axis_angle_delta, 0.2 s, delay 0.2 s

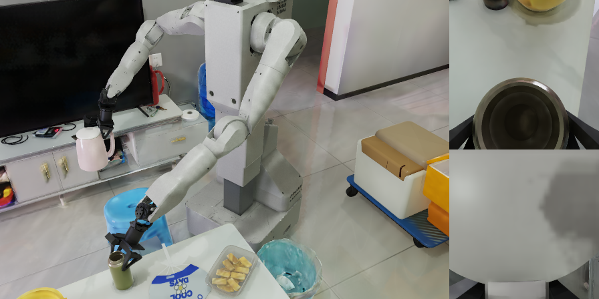R 370 -578 206, 24 -14 -96, -47 -88 1, 32. L 815 49 122, 68 -10 -73, -14 -99 0, 71. Base. Camera 1336 932 1270, -65 -50 -56, -61 79 0

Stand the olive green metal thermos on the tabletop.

right position: 0.4 -0.2 0.3; rotation: -0.33 -0.93 -0.15 0.4; gripper: 0.0
left position: -0.6 1.7 1.9; rotation: 0.49 -0.72 0.49 0.8; gripper: 3.0
base: 0.0 0.0 0.0
